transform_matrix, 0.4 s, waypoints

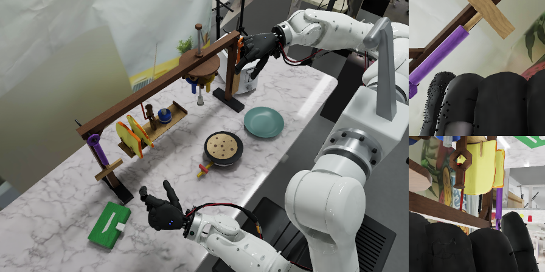R 392 -116 391, -22 71 -67, -78 -54 -31, 36, tips 13 -130 210, 27 -163 198, 12 -122 113, 25 -126 115, 25 -115 98. L 405 331 237, 79 -61 3, 61 79 2, 48, tips -25 137 196, -14 190 200, -8 130 109, -4 126 98, 9 126 85. Camera 41 551 1052, 36 -46 -81, -79 -61 0
right matrix: 0.587 -0.779 -0.221 0.392 -0.455 -0.543 0.706 -0.116 -0.670 -0.313 -0.673 0.391; gripper: 0.036; thumb: 0.013 -0.130 0.210; index: 0.027 -0.163 0.198; middle: 0.012 -0.122 0.113; ring: 0.025 -0.126 0.115; little: 0.025 -0.115 0.098
left matrix: 0.033 0.609 0.793 0.405 -0.001 0.793 -0.609 0.331 -0.999 0.019 0.026 0.237; gripper: 0.048; thumb: -0.025 0.137 0.196; index: -0.014 0.190 0.200; middle: -0.008 0.130 0.109; ring: -0.004 0.126 0.098; little: 0.009 0.126 0.085

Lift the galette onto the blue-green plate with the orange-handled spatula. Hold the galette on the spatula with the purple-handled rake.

right matrix: 0.835 -0.538 -0.112 0.407 -0.440 -0.777 0.450 -0.197 -0.329 -0.327 -0.886 0.384; gripper: 0.040; thumb: 0.013 -0.131 0.210
left matrix: 0.032 0.610 0.792 0.405 0.000 0.792 -0.610 0.331 -0.999 0.020 0.025 0.237; gripper: 0.047; index: -0.014 0.191 0.200; middle: -0.009 0.130 0.109
